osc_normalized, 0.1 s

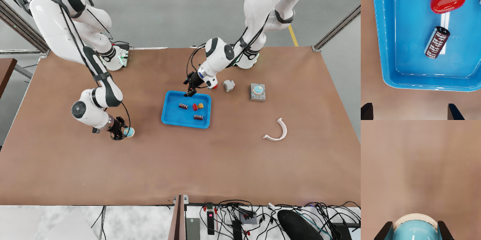R 596 -337 88, 1 15 -99, -100 -2 -2, 55. L 343 41 168, 3 -55 -83, 100 0 4, 88. Camera 816 24 948, -33 -1 -94, 0 100 -1

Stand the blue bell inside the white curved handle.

[-0.115, 0.148, 0.014, -0.004, 0.007, 0.000, 0.66, 0.000, 0.000, 0.000, 0.000, 0.000, 0.000, -1.00]
